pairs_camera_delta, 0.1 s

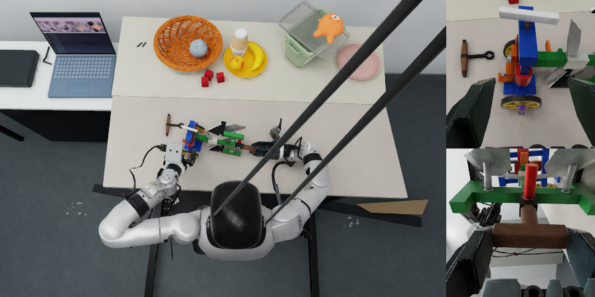R 110 2 1008, -100 -5 3, 1 39 92, 59. L -129 2 942, 22 -61 76, 97 19 -13, 62. Camera 1046, 1 -31 -95

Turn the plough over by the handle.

R: position x=+0 y=+1 z=+2 rotation rx=+0.0 ry=-0.1 rz=-0.1 grip=+18 | L: position x=+0 y=+0 z=+0 grip=-1
